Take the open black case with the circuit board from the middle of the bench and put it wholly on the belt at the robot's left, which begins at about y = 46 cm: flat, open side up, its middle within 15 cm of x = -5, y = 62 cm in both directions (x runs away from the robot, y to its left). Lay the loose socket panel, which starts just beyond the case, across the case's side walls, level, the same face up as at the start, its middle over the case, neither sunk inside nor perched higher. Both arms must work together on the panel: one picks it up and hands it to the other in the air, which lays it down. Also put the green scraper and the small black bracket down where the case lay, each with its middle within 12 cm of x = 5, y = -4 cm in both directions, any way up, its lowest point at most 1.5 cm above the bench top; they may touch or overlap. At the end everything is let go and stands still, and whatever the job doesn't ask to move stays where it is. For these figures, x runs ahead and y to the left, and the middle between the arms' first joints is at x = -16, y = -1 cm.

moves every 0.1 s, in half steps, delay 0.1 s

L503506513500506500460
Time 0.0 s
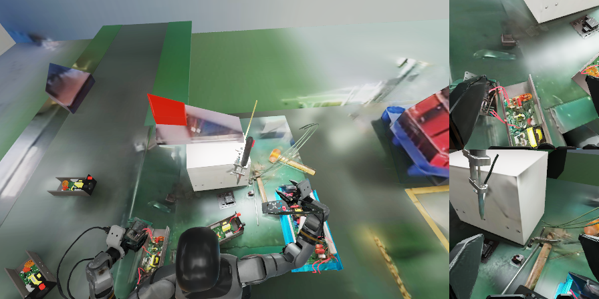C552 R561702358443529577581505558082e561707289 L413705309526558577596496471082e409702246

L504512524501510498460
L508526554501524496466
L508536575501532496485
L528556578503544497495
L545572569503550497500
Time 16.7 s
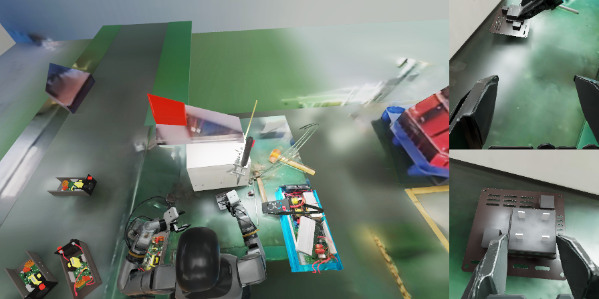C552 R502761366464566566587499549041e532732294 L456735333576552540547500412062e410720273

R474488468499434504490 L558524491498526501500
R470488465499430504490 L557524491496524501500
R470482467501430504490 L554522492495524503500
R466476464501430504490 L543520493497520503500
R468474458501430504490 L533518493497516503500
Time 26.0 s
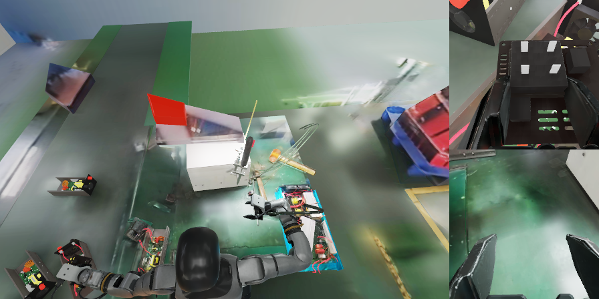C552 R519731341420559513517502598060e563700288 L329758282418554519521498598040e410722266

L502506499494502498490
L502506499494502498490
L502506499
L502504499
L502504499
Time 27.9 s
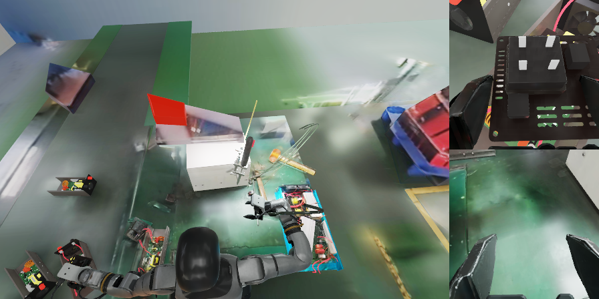C552 R519731341420559513517502598060e563700288 L330759282419556518523501597072e410722266

L505414520
L517410550503502505460
L529422575501500502460
L545428608499500504472
L556432628497502503491
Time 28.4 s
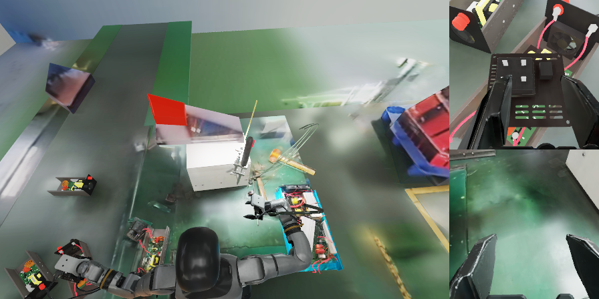C552 R519731341420559513517502598060e563700288 L334746289419557516521502598036e412723268

L567448639493502504500
L569458640490502506500
L574480639489502509500
L574488637488502513500
L576500637489504516500
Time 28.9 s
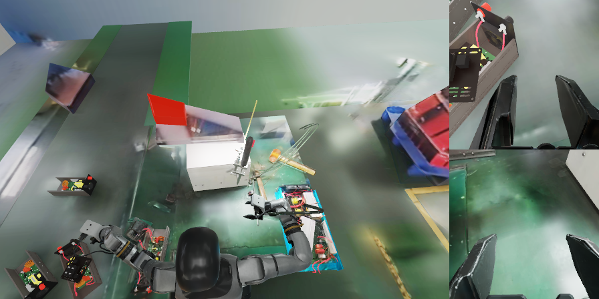C552 R519731341420559513517502598060e563700288 L350740319420558514522508597031e418725288

L576502639491504516500
L583512633491502516500
L588516630494500515500
L601522609499494512500
L610528589504490509500
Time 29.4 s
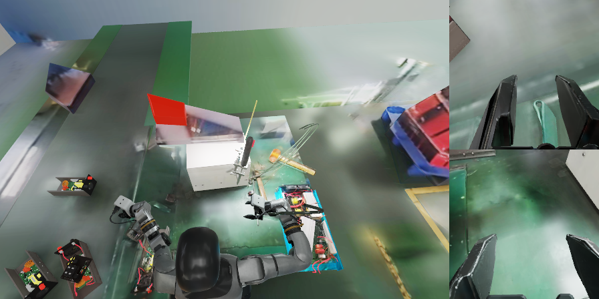C552 R519731341420559513517502598060e563700288 L369747346417555509522518596031e431724303

L619532543512484503500
L618530508519478497500
L604530483524474496500
L586532474524472496500
L556534476518476501500
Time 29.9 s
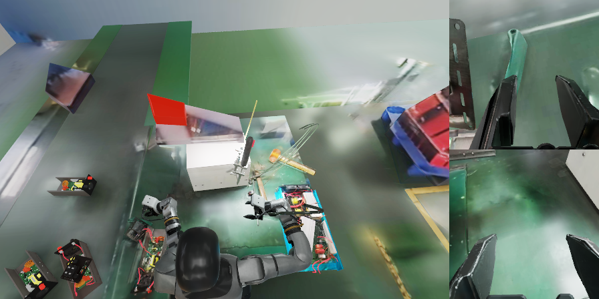C552 R519731341420559513517502598060e563700288 L395761348418558498508515599031e446727306

L536534483515480504500
L515524492511486505500
L513518497509492505500
L508500508507498504500
L506490514507502506500
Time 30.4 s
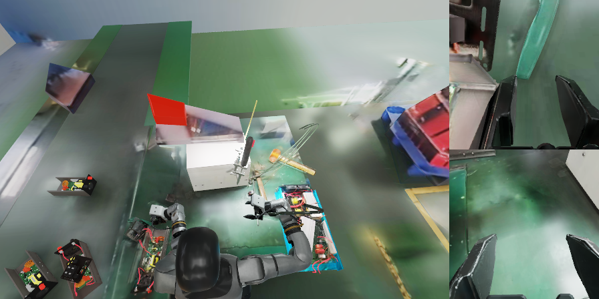C552 R519731341420559513517502598060e563700288 L401770341420559489494510599031e450730303

L505484520507504506500
L502480521507504506500
L502482521507504504500
L502480521507504504500
L501482519507504504500
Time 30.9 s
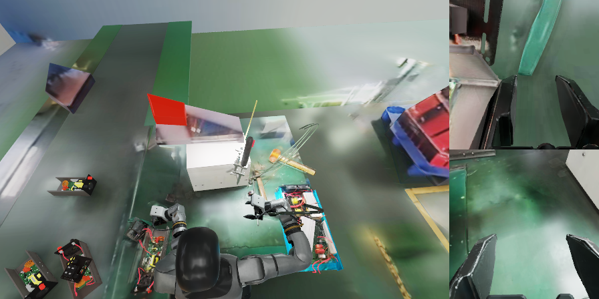C552 R519731341420559513517502598060e563700288 L401771341419558489493510599031e450730303

L502486515505504504500
L501492511
L501496504
hold
hold
